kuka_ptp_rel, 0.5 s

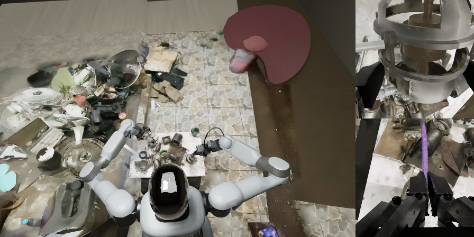R joints 6 19 -67 99 33 3 -45, 396 -166 174, 7 68 -73, 99 4 13, 6. L joints 6 -49 31 -79 -152 19 -67, 592 181 163, 25 -29 -92, 62 -69 38, 82. Camera -122 -29 1506, 53 -3 -85, -8 -100 -2

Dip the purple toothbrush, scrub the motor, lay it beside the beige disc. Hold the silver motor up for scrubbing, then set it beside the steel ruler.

R: PTP_REL {A1 -4.92, A2 -5.98, A3 0.29, A4 2.09, A5 -0.16, A6 0.47, A7 -0.11}
R: GRIP(0.0)
L: PTP_REL {A1 1.46, A2 -2.64, A3 -7.07, A4 9.49, A5 -1.99, A6 -2.39, A7 -3.43}
L: GRIP(40.5)
